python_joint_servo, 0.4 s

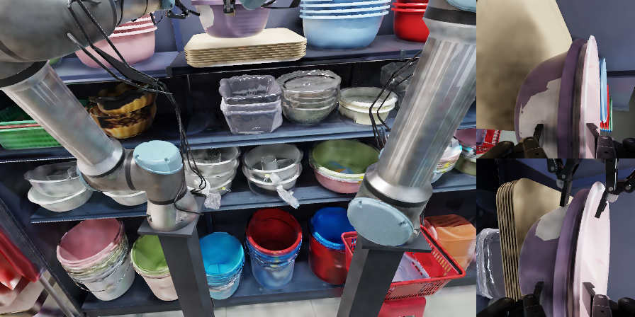R joints 147 -95 94 -137 -135 123, 350 137 535, 88 6 -48, 47 3 88, 48. L joints 94 -115 111 -135 -142 126, 409 256 536, 51 -76 -41, 22 -34 91, 52. Camera -559 -4 559, 83 14 -53, 13 -99 -6
right.servo_j([2.569, -1.663, 1.649, -2.390, -2.355, 2.147])
right.gripper.move(0.048)
left.servo_j([1.634, -2.000, 1.941, -2.358, -2.478, 2.192])
left.gripper.move(0.052)

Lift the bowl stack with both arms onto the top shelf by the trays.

right.servo_j([2.440, -1.584, 1.687, -2.605, -2.225, 2.001])
right.gripper.move(0.012)
left.servo_j([1.643, -1.851, 1.942, -2.521, -2.459, 2.164])
left.gripper.move(0.014)
